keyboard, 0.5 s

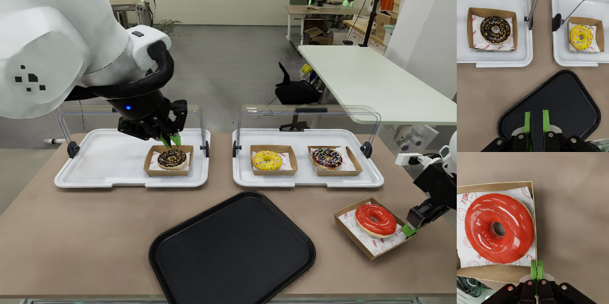R 437 522 364, -24 97 -3, 89 23 39, 2. L -113 301 421, 25 90 36, 96 -28 3, 16. Camera 566, 0 62 78, 100 -1 0

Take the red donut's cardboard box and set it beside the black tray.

R> d4 f14 x2 L> x1
